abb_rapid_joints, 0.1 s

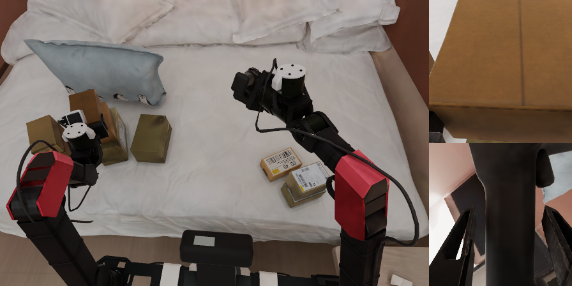R joints 29 119 -113 7 3 123, 507 -48 430, 81 51 -27, -50 37 -79, 44. L joints 11 111 -39 -62 15 -4, 457 463 269, 87 44 -21, 45 -89 0, 79. Camera 3 -6 919, 52 6 -85, 8 -100 -2
T_ROB_R: MoveAbsJ [29.4,119.1,-113.1,7.1,2.5,122.5], vmax, fine, tool0;
T_ROB_R: g_MoveTo 44.2;
T_ROB_L: MoveAbsJ [11.1,110.6,-38.9,-61.8,15.1,-4.0], vmax, fine, tool0;
T_ROB_L: g_MoveTo 78.6;

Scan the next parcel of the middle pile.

T_ROB_R: g_MoveTo 0.0;
T_ROB_L: MoveAbsJ [11.3,106.6,-38.6,-55.0,13.5,-6.0], vmax, fine, tool0;
T_ROB_L: g_MoveTo 38.3;
